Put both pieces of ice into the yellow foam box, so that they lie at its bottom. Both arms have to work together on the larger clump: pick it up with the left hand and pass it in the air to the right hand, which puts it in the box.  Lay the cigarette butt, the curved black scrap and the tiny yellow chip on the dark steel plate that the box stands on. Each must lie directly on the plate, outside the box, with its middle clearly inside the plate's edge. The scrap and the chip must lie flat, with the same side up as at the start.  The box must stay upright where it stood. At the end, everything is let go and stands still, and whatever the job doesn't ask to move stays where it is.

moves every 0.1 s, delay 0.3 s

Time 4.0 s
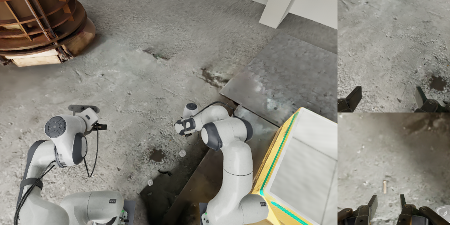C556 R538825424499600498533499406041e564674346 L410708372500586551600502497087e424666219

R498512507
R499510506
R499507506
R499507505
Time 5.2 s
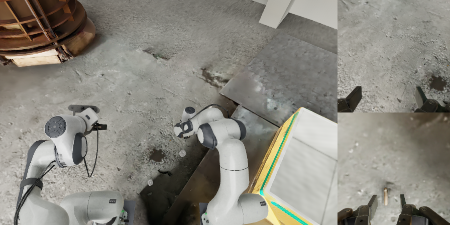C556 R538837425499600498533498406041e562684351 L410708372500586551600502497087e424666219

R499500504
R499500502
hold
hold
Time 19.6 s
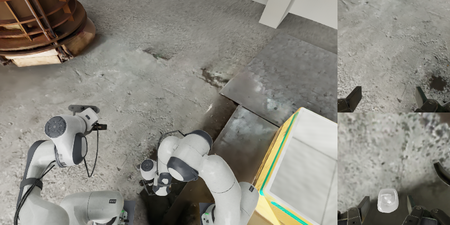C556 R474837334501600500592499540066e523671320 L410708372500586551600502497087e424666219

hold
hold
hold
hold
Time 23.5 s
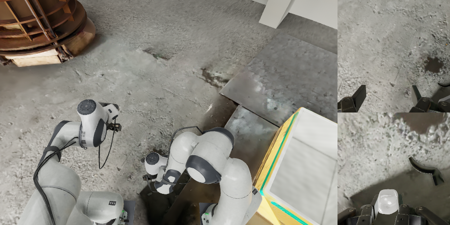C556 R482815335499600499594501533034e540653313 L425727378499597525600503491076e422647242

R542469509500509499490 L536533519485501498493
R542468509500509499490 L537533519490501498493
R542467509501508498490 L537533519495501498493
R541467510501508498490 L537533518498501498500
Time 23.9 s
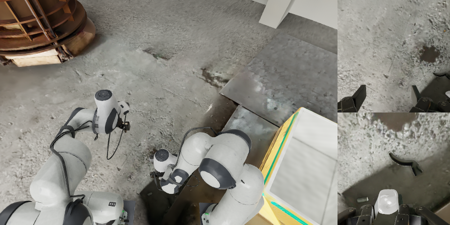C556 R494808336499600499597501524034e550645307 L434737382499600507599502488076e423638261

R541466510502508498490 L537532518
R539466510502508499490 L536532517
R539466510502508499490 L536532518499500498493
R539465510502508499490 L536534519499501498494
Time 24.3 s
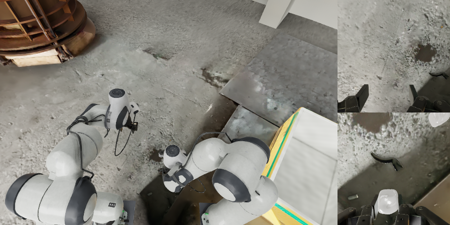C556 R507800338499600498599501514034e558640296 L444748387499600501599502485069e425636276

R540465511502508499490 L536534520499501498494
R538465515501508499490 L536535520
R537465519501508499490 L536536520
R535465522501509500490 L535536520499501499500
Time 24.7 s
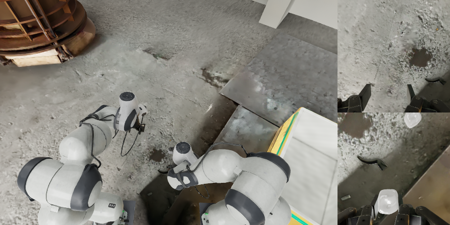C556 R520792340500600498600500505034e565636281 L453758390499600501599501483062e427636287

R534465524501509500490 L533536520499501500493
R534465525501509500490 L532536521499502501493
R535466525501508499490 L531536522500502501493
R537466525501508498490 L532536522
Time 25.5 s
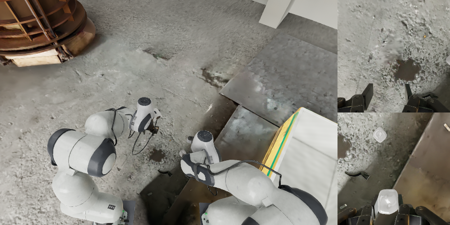C556 R541777348497600499599502486034e574638259 L473779399501600500598499480055e433642312

R547464523500507496490 L532537522500502501493
R548464521500507495490 L532538522
R550464519500507495490 L531538523501502501500
R551464518500507495490 L530538523
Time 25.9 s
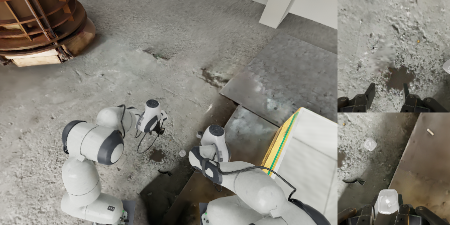C556 R552770352496600499597504477034e575640252 L483790403501600500597499477048e437648323

R552464515500508495490 L530538524501502502493
R554463513500508495490 L529538524501502502493
R555463511500508495490 L530537524501502502493
R556462509500508495490 L528539524
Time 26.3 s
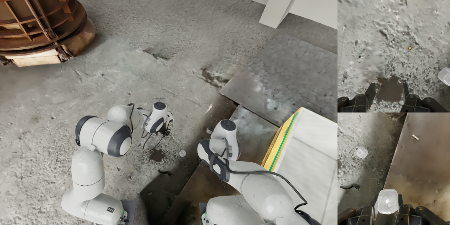C556 R564763355496600499595504469034e573641247 L493800407502600499597498475048e442656333

R556462506500509495490 L526541523502501502500
R557462504500509494490 L524543522502502502500
R558463501499509494490 L518543519
R560465498499510494490 L513542516
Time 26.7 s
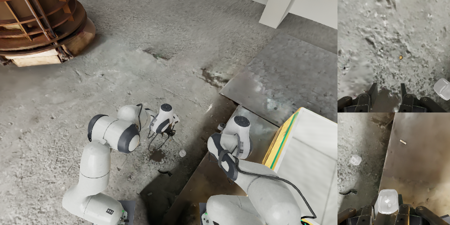C556 R576755356495600500592505461034e572643244 L502811411502600499596498473041e448666341

R560466496499510494490 L509541514
R562470493499511494490 L505532512
R563473490498511494490 L502523510
R563476487498510494490 L500516509
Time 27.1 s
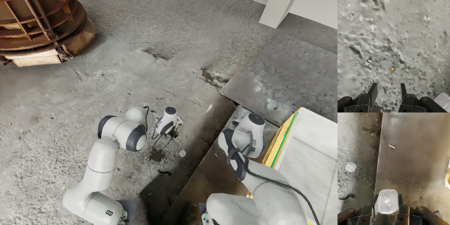C556 R588748355495600501588505453034e569644241 L508823413502600498596498471041e453677346

R564479485498510494490 L499510508
R565481484498510494490 L499508507
R565482483497509494490 L499508506
R566483482497509494490 L499508505
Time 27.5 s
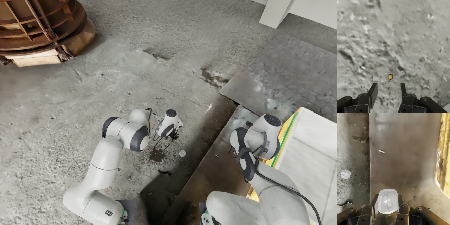C556 R601744351495600502583505444034e567645239 L509831415502600498596498471041e455683349

R566485482496510494490 L499508505
R567486483496510494490 L499508505
R568488483495510494490 L498508505
R570490483495510495490 L498507506
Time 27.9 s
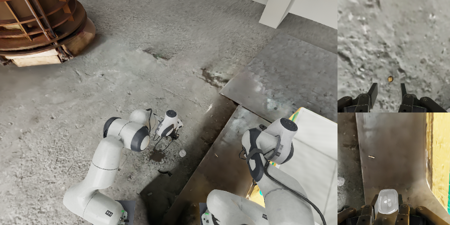C556 R615742347495600503578506438034e565646239 L509832415502600498596498471041e456684349

R571491484494510495490 L498507506
R573492484494511495490 L499507506
R574493484494511494490 L499507505
R575493484494511494490 L499506505
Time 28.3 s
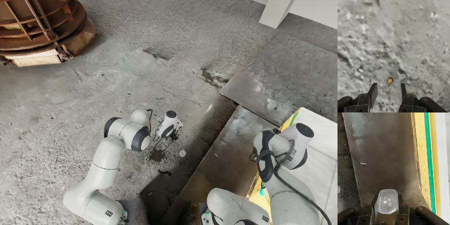C556 R627741341495600505572507431034e564645241 L509834415502600498596498471041e456686350

R574494484493510494490 L499505505
R571494484493509494490 L498504505
R566494485493508494490 L498503505
R560494486493507494490 L498503505
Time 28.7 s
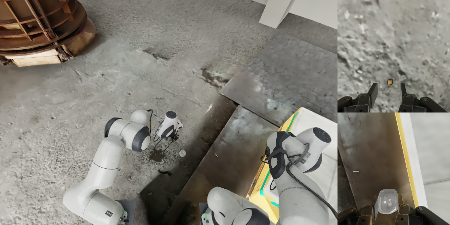C556 R641741337495600505565507424034e566642246 L509835415502600498596498471041e456687350

R554494487493506494490 L498503505
R549494487493506494490 L499502504
R544494488494505494490 L500502502
R541494488494504494490
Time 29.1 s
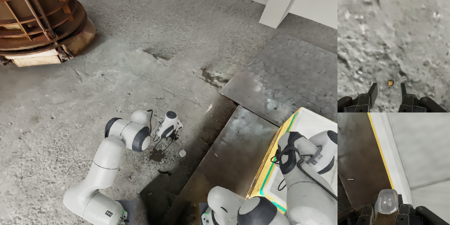C556 R652741334495600505559507420034e570640251 L509836415501600499596499471041e457687350

R538494489494503495490
R535494490494503495490
R534494490494503495490
R534494490494503495490
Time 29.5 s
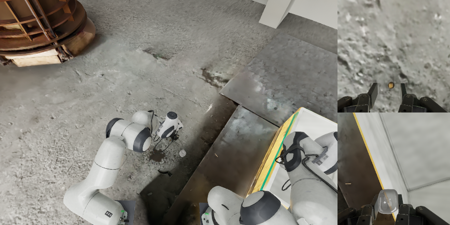C556 R657741332495600505556507418034e572639254 L509836416500600500596500471041e458688350

R535494489494503495490
R533494490494503495490
R531494491494502495490
R528494492494502495490
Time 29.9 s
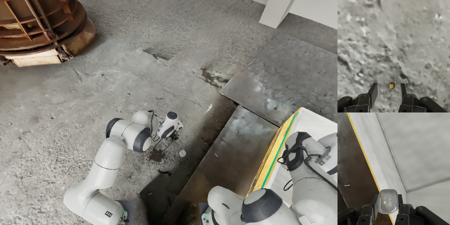C556 R660741332495600505555507417034e572639255 L509836416500600500596500471041e458688350

R527494492494501495490
R526494492494501495490
R526494492494501495490
R523495493495501495490
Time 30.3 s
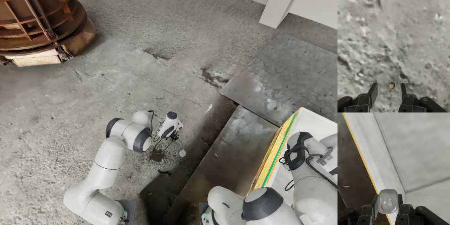C556 R661741331495600505554506416034e573638256 L509836416500600500596500471041e458688350

R516496496496501497490
R508498498497501498490
R502499499
R498499499
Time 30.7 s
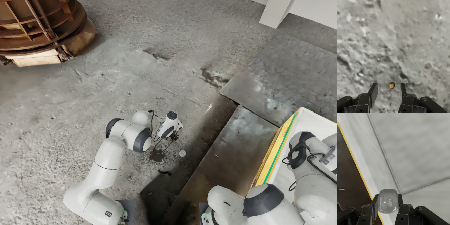C556 R666740329499600501554502416034e574638258 L509836416500600500596500471041e458688350

R496499499
R496499499
R496499498
R496499498
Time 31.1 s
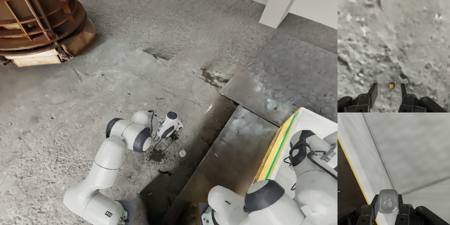C556 R668740329500600499554499416034e575637261 L509836416500600500596500471041e458688350

R496499499
R497499499
R497499499
R497499500
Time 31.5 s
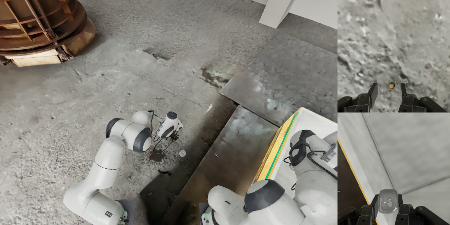C556 R668740329500600499554499416034e575637261 L509836416500600500596500471041e458688350

R497499500
R497500500
R498501500
hold
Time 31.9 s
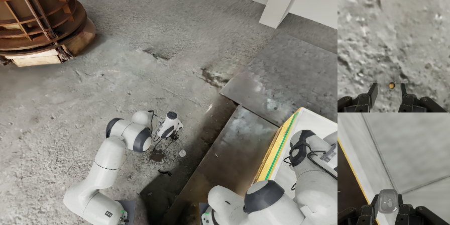C556 R668739329500600499553499415034e575637260 L509836416500600500596500471041e458688350

hold
hold
hold
hold
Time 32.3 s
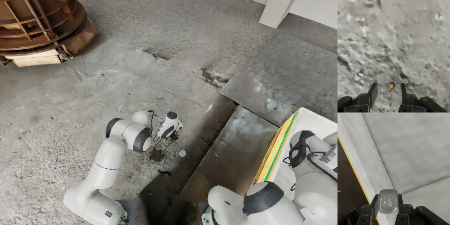C556 R667739329500600499553499415034e574638259 L509836416500600500596500471041e458688350

L501502500
L502505500
L504508500
L504509500
L504508500
L503507502
L503505503
L503505503
L503504504
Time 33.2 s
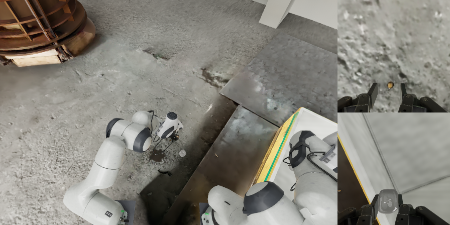C556 R667739329500600499553499415034e574638259 L509837415500600500596500471041e458688350

L503504503
L503504503
L502503502
L502501501
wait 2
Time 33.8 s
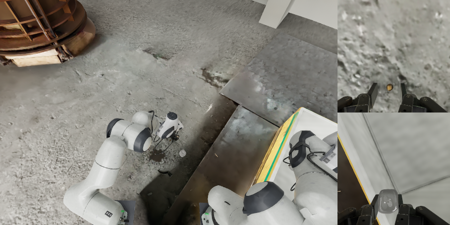C556 R667739329500600499553499415034e574638259 L510838416501600500596500471041e458689351

hold
L497499500
L497499500
L497499500
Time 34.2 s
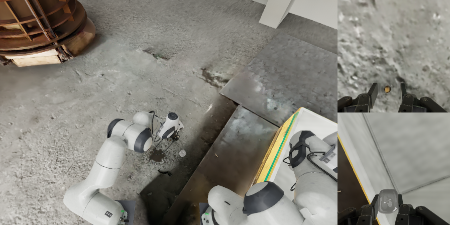C556 R667739329500600499553499415034e574638259 L511839416501600500596499471041e458690351

L497499500
L498499499
L498499499
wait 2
L500499499500500500460
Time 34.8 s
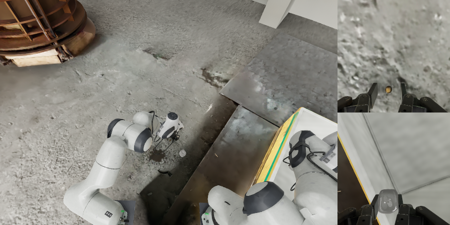C556 R667739329500600499553499415034e574638259 L510839416500600500596500471041e458690351

L500499499500500500460
L499499499499500500460
L499497498499500500475
L498497498499499500490
L498497498499500500490
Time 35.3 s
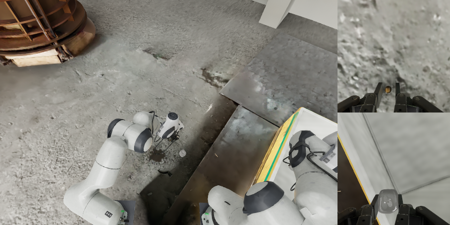C556 R667739329500600499553499415034e574638259 L511838416500600501596500471017e458690351

L498497498499500500490
L498497498
L498497498
L498497498
L498497498
L498497498
L499498498
L499499498
L499500498
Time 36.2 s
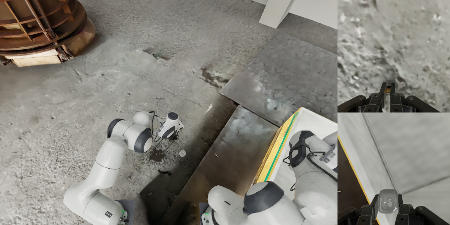C556 R668739329500600499553499415034e575638259 L510838416500600500596500471010e458690350

L499500498
L500500498
L500500498
L501500498
L501499499
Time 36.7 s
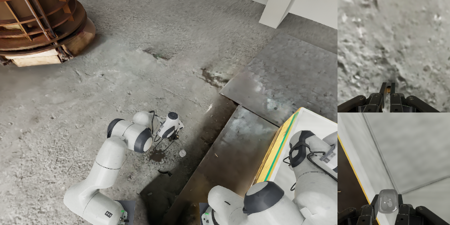C556 R668739329500600499553499415034e575638259 L510838416500600500596500471010e458689350

L502499499
L502499500
hold
hold
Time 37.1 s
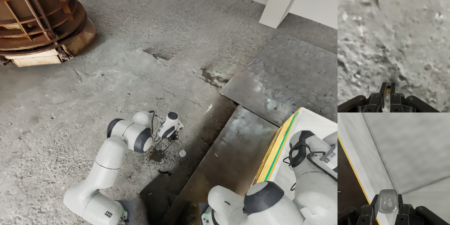C556 R668739329500600499553499415034e575638259 L510838416500600500596500472010e458689350

hold
hold
R514500496 L501486500
R528500491 L501471499
